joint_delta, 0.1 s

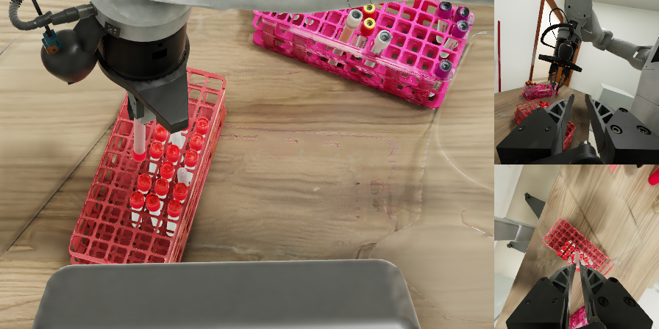R joints 13 -79 -17 -88 35 44 65, 378 81 191, -3 10 -99, 91 42 2, 10. L joints 151 -11 -115 -105 -81 -17 -69, 280 198 243, 22 -98 0, -93 -21 29, 25. Camera 6 -4 842, 44 -2 -90, -1 -100 1

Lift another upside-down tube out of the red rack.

R443630559422553497429490 L500500500500500500500501
